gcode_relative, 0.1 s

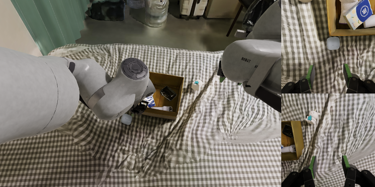R 470 -345 278, 20 -6 -98, -27 -96 0, 58. L 427 55 147, 19 14 -97, -28 -94 -19, 63. Camera 53 3 834, 55 -2 -83, -4 -100 0

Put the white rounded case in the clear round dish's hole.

T1 G91 G1 X0.0 Y0.0 Z0.0 A0.0 B0.0 C0.0 S57.4
T2 G91 G1 X3.7 Y1.0 Z-15.9 A0.4 B-0.7 C-0.5 S63.0
